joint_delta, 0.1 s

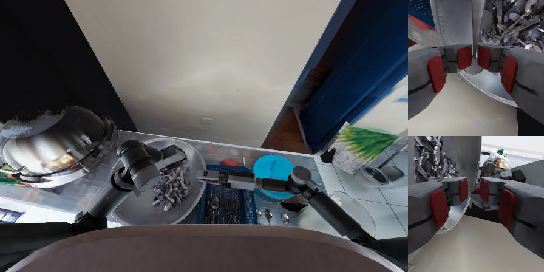R joints -92 88 -114 81 85 -53 -14, 362 29 229, 20 96 -19, -9 21 97, 28. L joints -99 -112 149 -103 18 105 107, 446 129 204, 39 -17 -91, -26 92 -28, 9. Torso joints 223. Base. Head 0 50. Camera 78 0 888, 63 0 -77, 0 -100 0

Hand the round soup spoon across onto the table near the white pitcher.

R500500500500500500500502 L500500500500500500500499 B500500500
